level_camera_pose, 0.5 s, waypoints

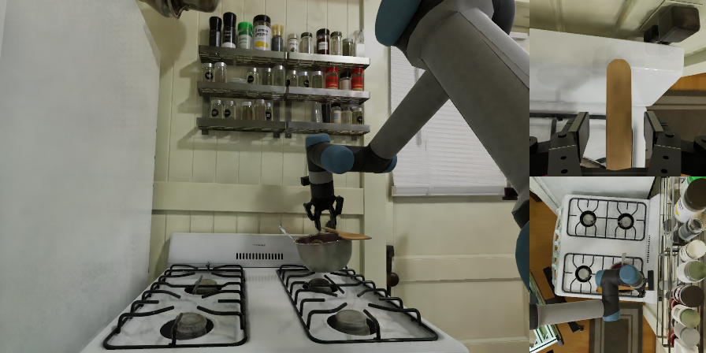R 208 79 933, 17 93 34, 97 -22 14, 42. Camera 229, 0 -8 100, 100 -2 0
R552520483517593534597478514042

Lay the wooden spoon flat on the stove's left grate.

R553522483517593534597478513042
